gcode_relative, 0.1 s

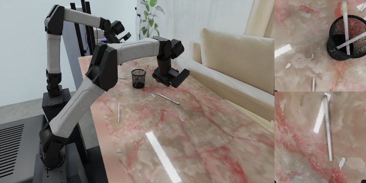R 530 -21 127, 35 28 -89, -87 -26 -42, 32. L 408 260 122, 46 -34 -82, -52 -85 6, 33. Camera 142 -631 530, 32 76 -56, 92 -39 0

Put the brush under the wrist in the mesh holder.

T1 G91 G1 X5.0 Y-7.6 Z-6.0 A-2.7 B-0.9 C-0.4 S31.3
T2 G91 G1 X-3.2 Y2.4 Z-8.4 A2.2 B2.7 C-0.2 S33.0
